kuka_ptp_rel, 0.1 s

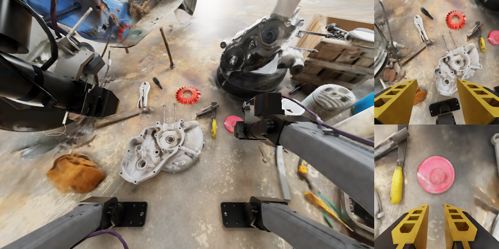R joints -3 76 40 -28 -1 0, 292 -244 67, 43 -2 -90, -5 -100 0, 22. L joints -1 71 89 -80 7 13, 259 207 293, 45 -12 -89, -26 -97 0, 67. Camera 53 -19 531, 51 1 -86, 0 -100 -1

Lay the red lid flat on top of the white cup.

R: PTP_REL {A1 -0.05, A2 1.13, A3 -0.37, A4 1.61, A5 -0.03, A6 -0.12}
R: GRIP(64.6)
L: GRIP(67.6)
